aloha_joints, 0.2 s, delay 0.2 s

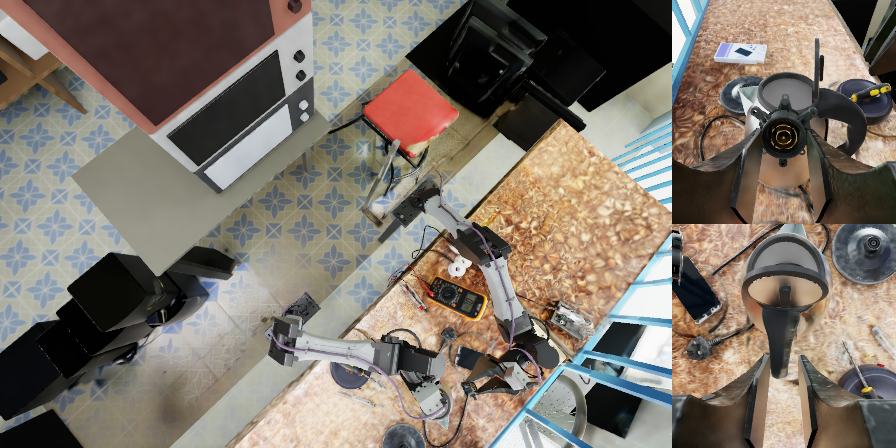R joints 38 92 87 -41 35 34, 375 -128 245, 80 -10 -59, -15 -99 -5, 23. L joints -19 137 117 19 76 0, 491 -25 243, -9 -100 0, -100 9 2, 36. Camera 22 -125 1271, -13 13 -98, 68 73 0
[-0.337, 2.390, 2.045, 0.331, 1.331, -0.009, 0.41, 0.669, 1.609, 1.516, -0.710, 0.613, 0.593, 0.27]

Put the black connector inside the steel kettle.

[-0.384, 2.453, 2.143, 0.294, 1.280, -0.004, 0.00, 0.667, 1.605, 1.515, -0.707, 0.598, 0.594, 0.27]
